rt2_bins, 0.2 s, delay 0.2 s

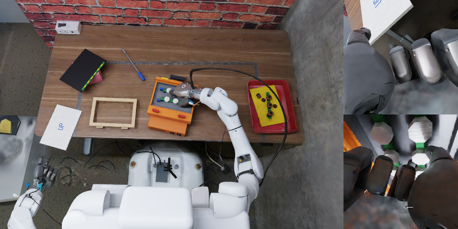R 517 -52 91, -10 25 -96, -86 -50 -4, 26, tips -19 -138 247, -17 -173 247, -3 -137 150, 18 -140 143, 34 -152 127. L 204 607 41, 99 -10 -8, -9 -3 -100, 40, tips -48 142 239, -47 190 239, -19 146 142, 0 150 132, 19 159 122. Camera 29 -29 1306, 32 0 -95, 3 -100 1

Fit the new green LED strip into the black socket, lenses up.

0 128 129 128 129 127 128 168 127 130 129 127 126 129 128 128 128 128 128 128 128 128 128 128 128 128 128 128 128 149 128 128 128 128 128 128 128 128 128 128 128 128 128 128 128
